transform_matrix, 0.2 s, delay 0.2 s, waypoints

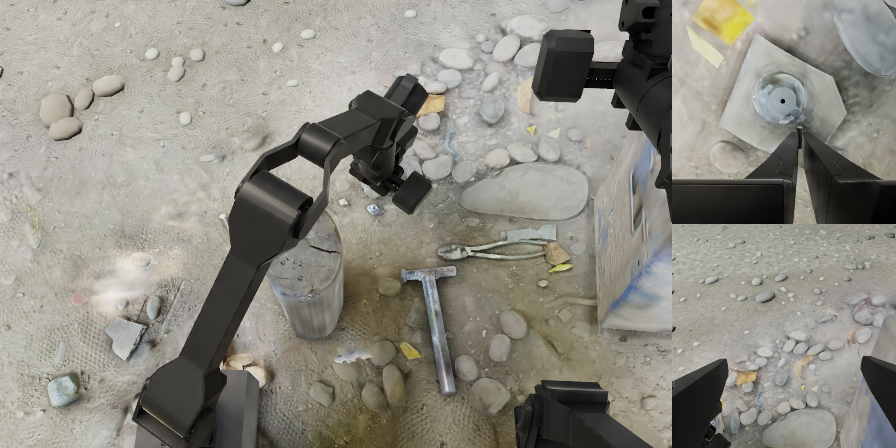R 359 -239 383, 86 -3 -51, -3 -100 1, 86. L 408 -20 -69, 6 -5 -100, -60 -80 0, 2. Camera -39 28 881, 36 2 -93, 3 -100 -1
right matrix: 0.510 -0.027 0.860 0.359 -0.009 -1.000 -0.026 -0.239 0.860 0.005 -0.510 0.383; gripper: 0.086
left matrix: 0.797 -0.602 0.061 0.408 -0.600 -0.799 -0.046 -0.020 0.076 0.000 -0.997 -0.069; gripper: 0.002

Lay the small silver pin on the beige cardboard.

right matrix: 0.509 -0.027 0.860 0.359 -0.008 -1.000 -0.027 -0.239 0.861 0.007 -0.509 0.384
left matrix: 0.795 -0.602 0.075 0.409 -0.599 -0.799 -0.054 -0.019 0.093 -0.002 -0.996 -0.072; gripper: 0.012
